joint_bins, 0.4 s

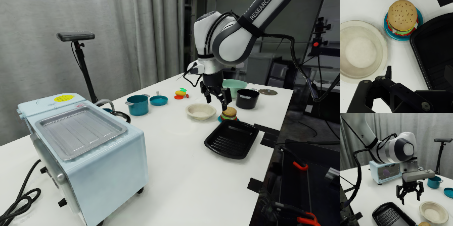R joints -34 9 22 -133 -25 134 -56, 474 -145 116, -13 -24 -96, -88 47 1, 88. Camera 289 507 431, 48 -74 -46, -85 -53 -3

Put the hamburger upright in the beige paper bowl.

122 133 118 131 116 131 125 255
